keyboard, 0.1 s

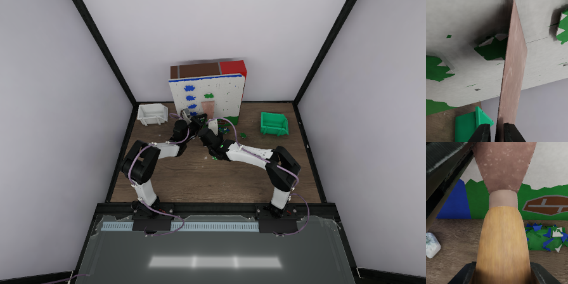R -16 776 538, -10 49 87, 99 -3 13, 28. L -49 741 616, 61 3 79, 27 -95 -17, 7. Camera 958, -1 85 52, 100 1 0

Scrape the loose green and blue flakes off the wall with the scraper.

R> r4 s1 x28 L> r2 s1 k1 x3
